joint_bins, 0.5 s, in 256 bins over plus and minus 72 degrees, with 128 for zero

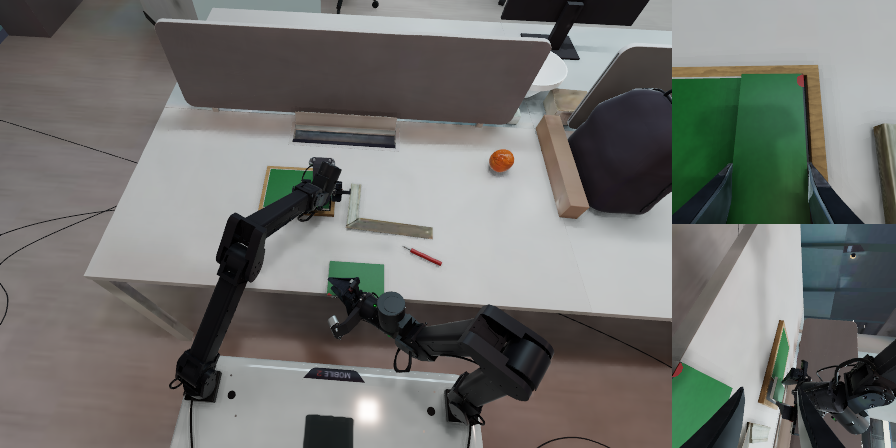R joints 52 91 19 58 -3 -93, 240 11 96, 55 80 -24, 14 20 97, 39. L joints -27 140 115 -23 -21 -20, 585 75 36, 70 3 -72, 3 -100 -2, 52. Camera -101 -7 934, 53 3 -85, 7 -100 1

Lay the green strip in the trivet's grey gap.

128 128 128 128 128 128 117 128 128 126 130 128 128 104
